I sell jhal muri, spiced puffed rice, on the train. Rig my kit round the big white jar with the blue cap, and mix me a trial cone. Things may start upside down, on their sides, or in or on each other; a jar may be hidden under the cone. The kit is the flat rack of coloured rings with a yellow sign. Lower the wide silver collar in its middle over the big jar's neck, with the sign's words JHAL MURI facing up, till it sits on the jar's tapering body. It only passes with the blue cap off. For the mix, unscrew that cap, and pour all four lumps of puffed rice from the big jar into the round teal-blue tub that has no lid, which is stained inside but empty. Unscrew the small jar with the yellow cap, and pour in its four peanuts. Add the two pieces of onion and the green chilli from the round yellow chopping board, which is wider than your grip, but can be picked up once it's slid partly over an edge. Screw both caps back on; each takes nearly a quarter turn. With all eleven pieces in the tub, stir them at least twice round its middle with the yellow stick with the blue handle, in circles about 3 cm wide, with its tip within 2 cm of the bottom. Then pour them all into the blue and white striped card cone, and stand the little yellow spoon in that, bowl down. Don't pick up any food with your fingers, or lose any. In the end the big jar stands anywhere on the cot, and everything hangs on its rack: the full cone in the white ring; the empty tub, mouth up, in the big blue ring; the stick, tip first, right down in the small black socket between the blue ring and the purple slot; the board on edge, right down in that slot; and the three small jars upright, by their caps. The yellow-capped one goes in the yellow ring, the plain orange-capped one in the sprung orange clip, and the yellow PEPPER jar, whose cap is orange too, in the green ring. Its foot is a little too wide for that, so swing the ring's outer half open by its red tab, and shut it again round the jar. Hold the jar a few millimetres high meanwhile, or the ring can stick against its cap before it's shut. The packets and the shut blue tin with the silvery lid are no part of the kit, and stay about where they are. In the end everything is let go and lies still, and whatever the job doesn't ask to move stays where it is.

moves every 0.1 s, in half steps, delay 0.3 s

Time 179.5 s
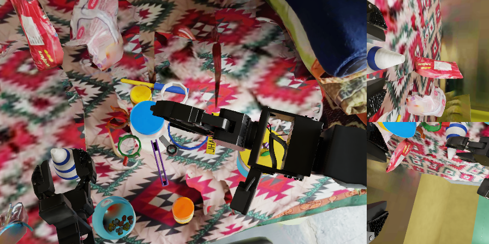C569 R491637306408521532473405486063e630606259 L430688300462526589592500539061e406633184

hold
L500500500500500498460
L500500500500500498460
L498500500500500500460
L500500498500500500462
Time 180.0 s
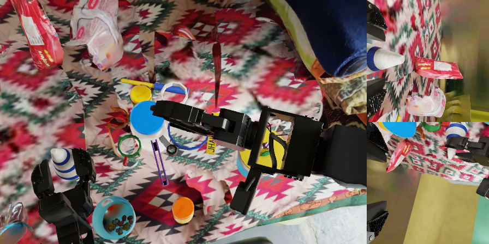C569 R491637306408521532473405486063e630606259 L430688301463526589592500539055e406633184

L500500498500500500464
L500500498500500500464
L500500498500500500464
hold
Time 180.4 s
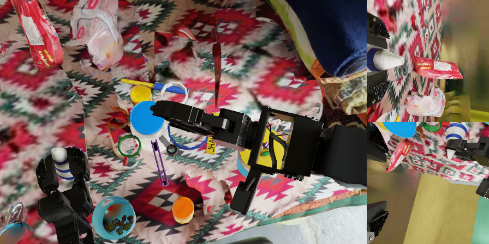C569 R491637306408521532473405486063e630606259 L429688301463526589592500539037e406633184

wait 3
L500478500
L498454500
L498440502
L498438502
L500438502
L497438503
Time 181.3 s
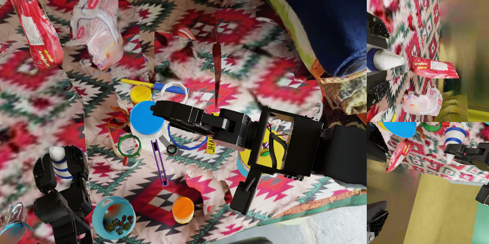C569 R491637306408521532473405486063e630606259 L430682300462526589592500539037e404631184

L497462503
L497486503
hold
hold
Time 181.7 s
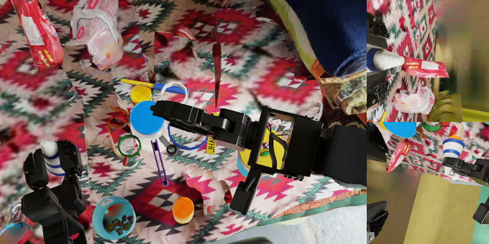C569 R491637306408521532473405486063e630606259 L430670300463526589592499539037e399625184

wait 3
R500500500500500500465 L504488501503502495490
R500500500500500500465 L510478502507504487490
R500500500500500500471 L514472503510504484490
R500500500500500500487 L514476501508504483490
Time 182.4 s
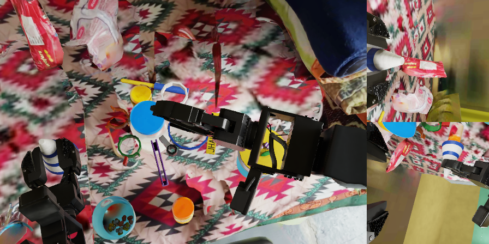C569 R491637306408521532473405486058e630606259 L430669301463526589592498538037e398624184

L510486500505504489490
L508484500505504489490
L513480499507504485490
L514474501508504483490
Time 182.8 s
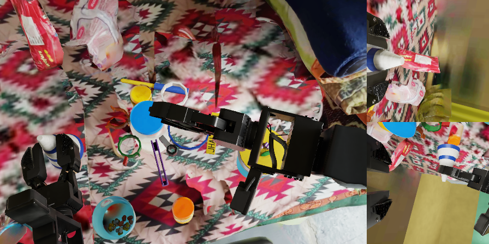C569 R491637306408521532473405486029e630606259 L432664302468524592593487535037e397622184

L514476501508506483490
L508482500504504491490
L509486498504502491490
L512480501507504485490
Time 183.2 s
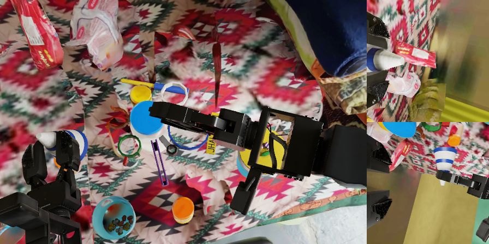C569 R491637306408521532473405486028e630606259 L434660302473523594592476532037e396621183

L514476501508506481490
L512476501508504483490
L516476502510506482490
L520478502512508476490
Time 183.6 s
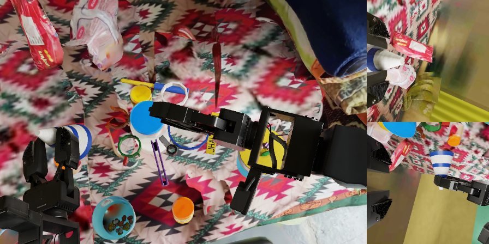C569 R491637306408521532473405486028e630606259 L436655303479520596590465527037e396620182

L518484500509506477490
L520492501512506476490
L526496502515508469490
L526504502514510466490
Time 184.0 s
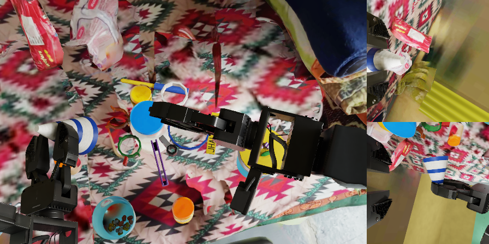C569 R491637306408521532473405486028e630606259 L439651303485516598586453521037e396620182

L526506502514510466490
L526506502516508467490e530534484
L526506502516508467490e535536483
L524506501514508466490
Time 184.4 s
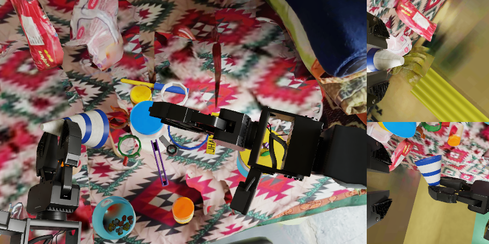C569 R491637306408521532473405486028e630606259 L445649305496505600573432507037e400624180

L520504502513508468490
L514504501509504479490
L514504501508504481490
L518500502511506478490
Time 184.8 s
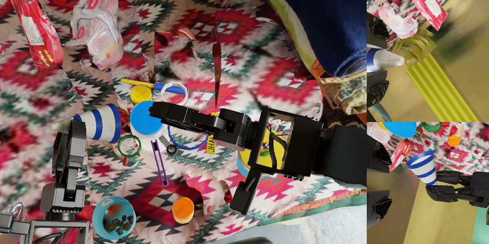C569 R491637306408521532473405486028e630606259 L450649305502495600557418495037e404629179

L516502504509506477490
L516500504509506479490
L516500504508506481490
L514500503508504483490
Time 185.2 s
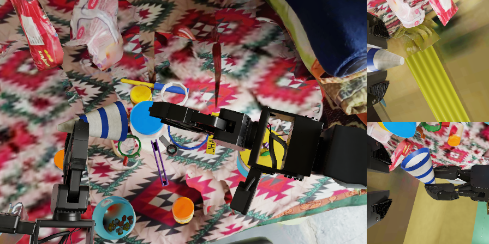C569 R491637306408521532473405486028e630606259 L453649306505487599542410486037e408633178

L512500503507504485490
L510498502507504485490
L510498502507502487490
L510498502507502487490
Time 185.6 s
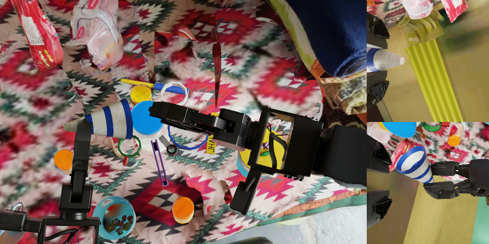C569 R491637306408521532473405486028e630606259 L456649306507481598532407480037e410635179

L510500502507504487490
L509500504507504487490
L505498503504502491490e515512495
L505498503504502491490
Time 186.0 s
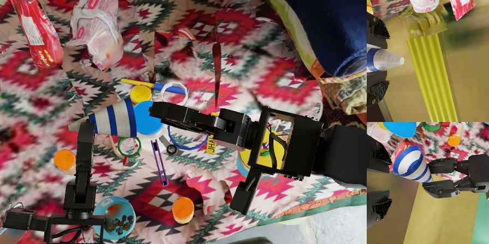C569 R491637306408521532473405486028e630606259 L458649306508475596521406474037e413638179

L506498499507502489490
L510502500505502487490
L510502502505504485490
L510500502507504485490
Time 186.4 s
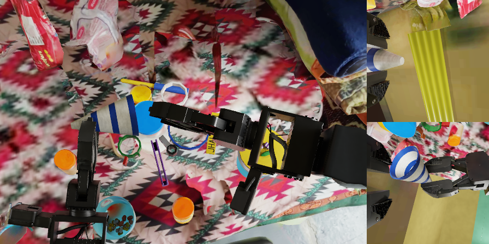C569 R491637306408521532473405486028e630606259 L459649307508470595514406469037e415640179

L505498503506502491490
L503498503
hold
hold
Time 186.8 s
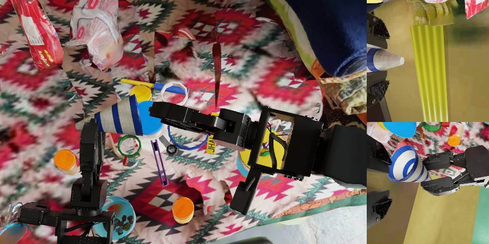C569 R491637306408521532473405486028e630606259 L461649307508466594505406466036e418641179

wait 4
R491502502
R483504504500502500500
R478506505
R480506506500504500500
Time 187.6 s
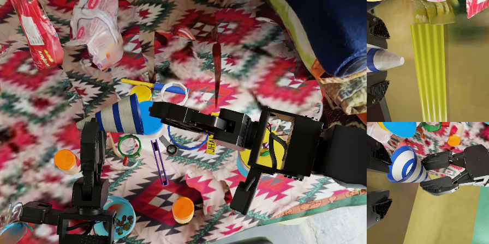C569 R490637306408521532473405486028e630607259 L461649307508466594505406465036e418642180

R482504506
R485502503
R487504503
R488504506500502500500
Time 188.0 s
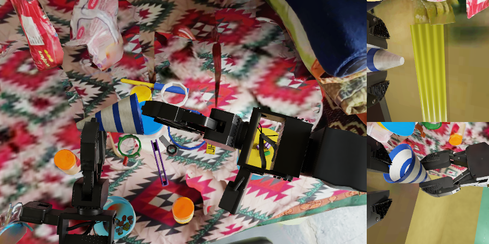C569 R486638307409521535473405486028e627611261 L461649307508466594505406465036e418642180

R491500504
R491500502
R491502504
R490502506
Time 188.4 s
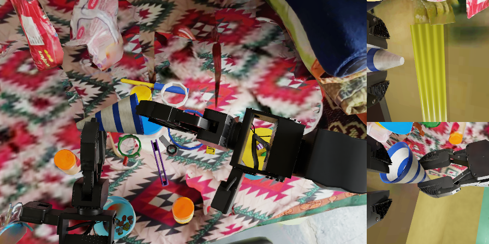C569 R484639307409521535473405487028e625613262 L461649307508466594505406465036e418642180

R490502506
R488500506
R489500504
R490500506
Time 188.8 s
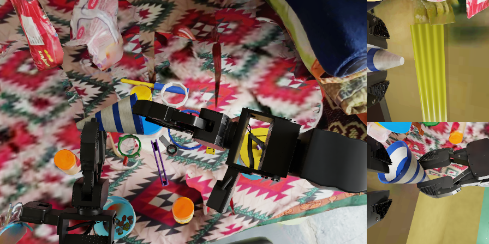C569 R483639308409521535473405487028e623615263 L461649307508466594505406465036e418642180

R490502506
R488502506
R489500504
R493500503
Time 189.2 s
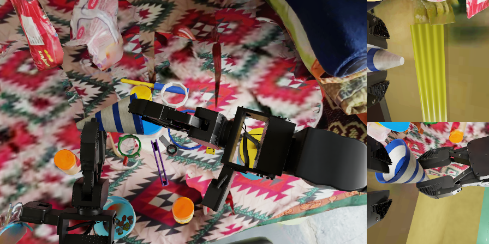C569 R481640309409521535473405487028e622616264 L461649307508466594505406465036e418642180

R497500503
R498500502
hold
hold
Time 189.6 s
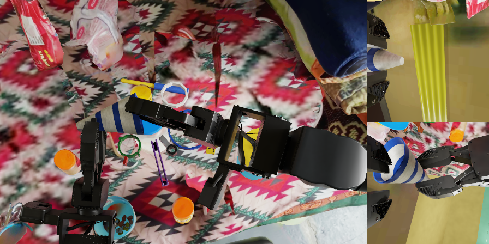C569 R480640309409521535473405487028e621617264 L461649307508466594505406465036e418642180

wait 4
R500500500500502500472
R500500500500502500472
R498500498500500500480
hold
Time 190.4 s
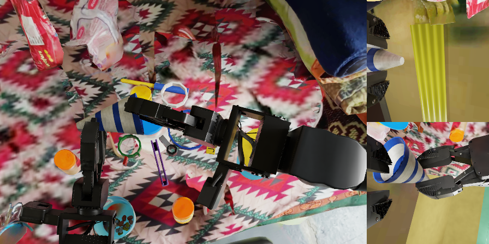C569 R479640310409521536473405486021e621617264 L461649307508466594505406465036e418642180

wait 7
L500500500500500500522
L500500500500500500522
L500500500500500500520
L500500500500500500510
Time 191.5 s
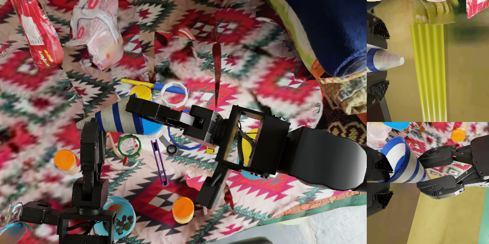C569 R479640310409521536473405486003e620617264 L461649307508466594505406465037e418642180

hold
hold
hold
hold
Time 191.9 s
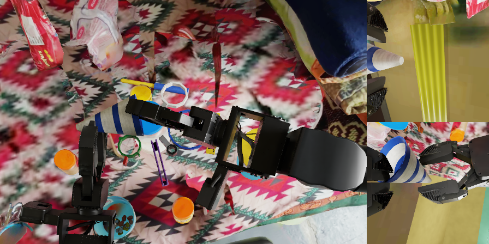C569 R479640309409521536473405486003e620617264 L461649307508466594505406465057e418642179

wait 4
R506496499502498498498 L499504487498500500508
R513494499505496497498 L497510477498500500508
R516490500505496495498 L494516470496500501507
R515490497505496495498 L494518470
R515490497505496495498 L494516470
R513492497505494495498 L496516472496500499500
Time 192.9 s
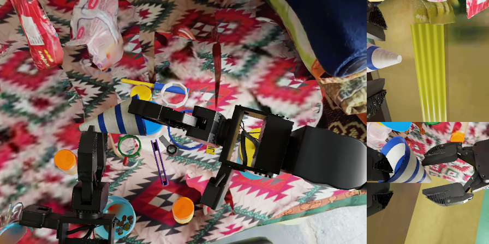C569 R481640309409522535471406484003e622615264 L461649305508466594504406466063e418641178

R512488503510492492498 L491518475491500496500
R511486507515490489498 L487520475487500495500
R511486513518488486498 L485522476484500496500
R506492510512492490498 L491516484490500498500
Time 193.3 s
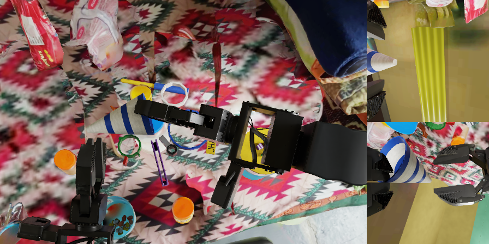C569 R484638308409525532468407480003e625611264 L460652300507468594504405468065e416639174

R507488514515490489498 L487516493483500494500
R508488510519484482498 L482522498473500492500
R509484516517490487498 L484514496480500496500
R507484516517490487498 L484514496481500494500
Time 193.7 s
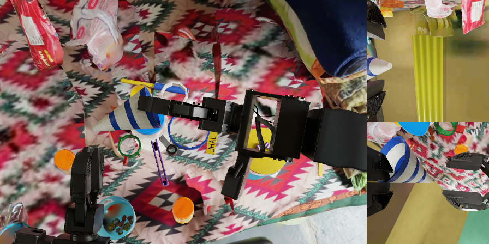C569 R485636309408530527462413467003e626606266 L458656297506479597499402479065e413634171

R508490512520484482498 L482522498472502489500
R507486516517490487498 L484514498479502493500
R507488516518490486498 L484512498481500494500e486478491
R508494512521484480498 L482524500473500492500e483474492
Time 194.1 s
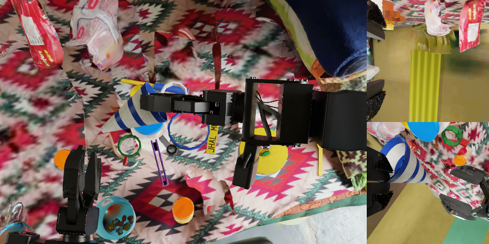C569 R487634311410537522457424452003e625603268 L455660297506496600493400496065e408630170

R505488515515488487498 L486514499481500494500
R505492515515488487498 L484512498481500494500
R508498512520484482498 L480522498472502489500
R505496513517490487498 L484512500481502494500
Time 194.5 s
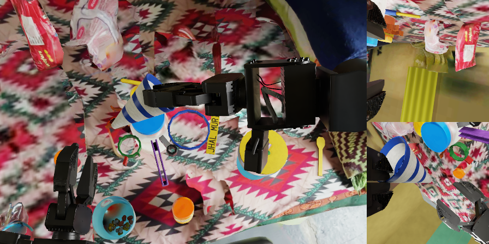C569 R488632314412544520454435440003e623599272 L452662297506509599488401510065e404624170

R505496513517490487498e486498515 L485510501480500496500
R508500512520484482498e481496520 L484522498471500491500
R505494513515488487498 L484510500481500494500
R505494515515488487498 L484510500481502494500
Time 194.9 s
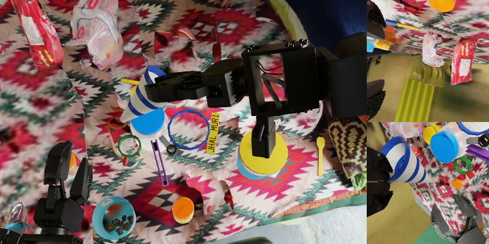C569 R490633315416551517453448428003e621597275 L449666297508526596482405527065e399619171

R509500514520484482498 L482522498474502490500
R506496512515490487498 L483510502483500494500e489484504
R506496512515488487498 L484510500481500494500e493488503
R510502512519484482498 L484522498472502489500
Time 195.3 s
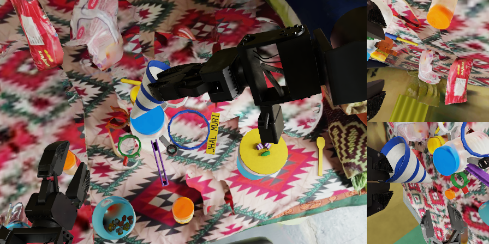C569 R491633318421558516456464418003e618595278 L445670297511542590476413543065e396615173

R508498512515490487498 L483510502480502496500
R506498512516488485498 L481508504482500496500
R510502512519482480498 L479518501473500492500e506512499
R504496511515488487498 L480508506483500494500e514522493
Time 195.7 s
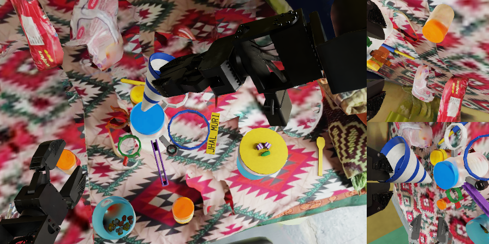C569 R493632320425564517460476412003e615593282 L443673297514553584472421555065e394612174

R508498512515490487498 L480504508485498493500
R510504512520484482498 L480518499474500490500
R505498507515488487498 L480510506481500494500e515530505
R505502505514488485498 L479506510482500496500e521540507
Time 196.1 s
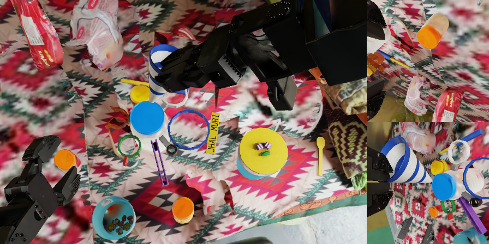C569 R495633323431570518467492406003e611589285 L440676296518566573468433568065e395615175

R510512510519484480498 L481516504476498490500
R505506507515488487498 L482508508483498494500
R504516501510490490498 L486506507489500495500e516530512
R503526503511490488498 L492512500485500495500e523538509
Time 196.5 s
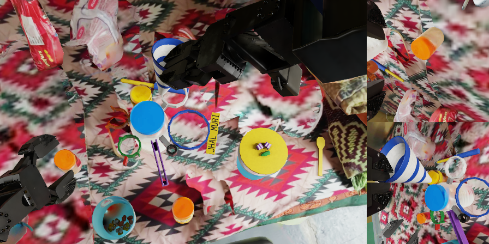C569 R496633325437575521475506403003e609587287 L437679296522575562466446577065e397619177

R504532501511490488498 L485510505485498495500
R502530500511490488498 L484506507485500495500
R502530498508492490498 L487508503487500495500e516528518
R500530498506494493498 L489508502488500497500e524534514
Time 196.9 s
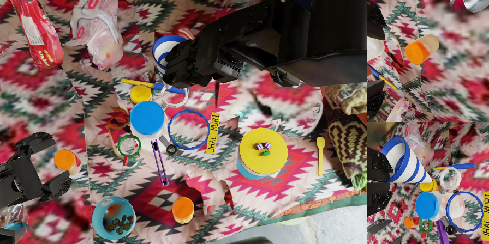C569 R497637327442578524483517403003e607586288 L435681297526581553464457583065e399624180

R502532498505494495498 L493508503491498496500
R501534496505494495498 L489506504491498496500
R503536497504494493498 L491508502489500495500
R502534498504496493498 L493508503489500495500e514520522
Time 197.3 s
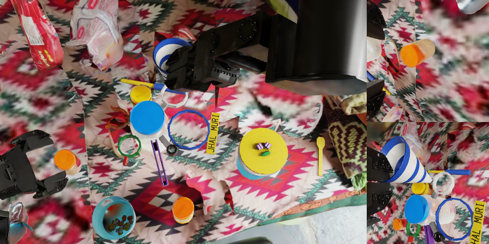C569 R497643328445579526490525404003e606586289 L433683297529585545462467587065e402629185

R499532496503496497498 L491508502489500495500e518524520
R499532496 L491508502489500495500
R501532496501498496498 L487506503490500498500
R502530498 L491506502490500498500
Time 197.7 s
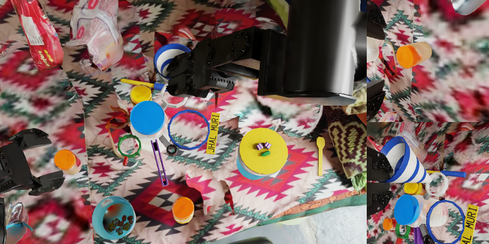C569 R497648328447580528494529404003e605588289 L432685297532587537462476589065e402630189

R500526498e498518500 L494508501490500498500
R502524498500498498498 L494506501490500498500
R501522496 L494506499491500496500
R498512498 L496504499
